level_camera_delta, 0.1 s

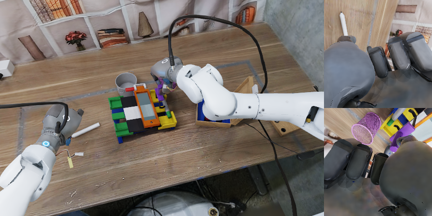R -8 695 546, -2 100 9, 25 9 -96, 13, tips -31 -158 224, -28 -178 225, -10 -145 131, 11 -149 125, 27 -153 115. L -291 694 399, -37 84 39, 21 -34 92, 34, tips -29 144 235, -29 185 235, -4 146 139, 19 148 135, 33 153 123. Camera 875, 0 83 55, 100 0 0

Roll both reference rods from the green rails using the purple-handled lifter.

R499510498500500500487t500500500i500500500l500500500 L500500500500500500501t500500500i500499500r500500500
